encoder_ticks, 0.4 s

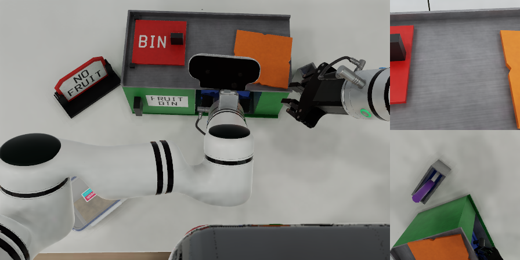R joints 38 81 69 123 58 -84 3, 342 -107 234, 38 33 -86, -87 46 -20, 22. L joints -62 -123 -34 -69 -12 70 93, 413 -18 74, 60 -7 -80, -12 -99 0, 13. Camera 101 44 791, 32 -1 -95, -2 -100 0
2485,2966,2836,3450,2705,1097,2080,22,1345,653,1659,1265,1912,2842,3109,13

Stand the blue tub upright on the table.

2124,2933,2812,3469,2733,1513,1569,22,1316,669,1694,1264,1880,2837,3074,0
